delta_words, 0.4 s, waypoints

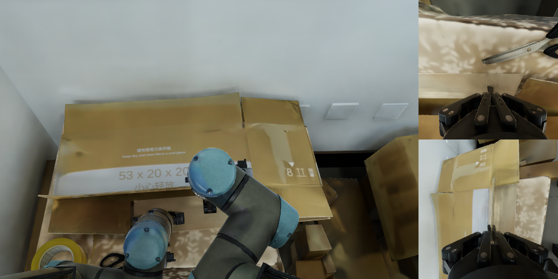R -5 781 355, -3 94 34, 7 34 -94, 5. L -126 886 323, -5 86 50, -100 0 -10, 0. Camera 905, 0 85 53, 100 0 0

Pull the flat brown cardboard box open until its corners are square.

R right 34 up 67 near 3 tipaway 5 close 5 L right 0
